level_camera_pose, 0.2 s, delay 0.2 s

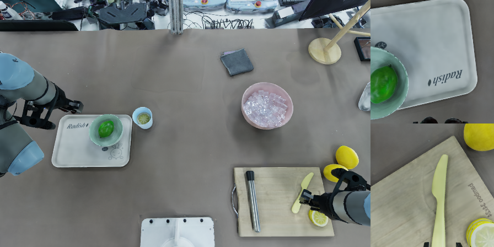R 415 734 -25, 0 100 1, 85 0 -52, 34. L -410 669 295, -11 98 16, -98 -13 16, 56. Camera 823, 0 94 34, 100 0 0
R604684244500600501585500448034 L398667324489598516402487516056

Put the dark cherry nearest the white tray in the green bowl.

L399666323489598516402487513015
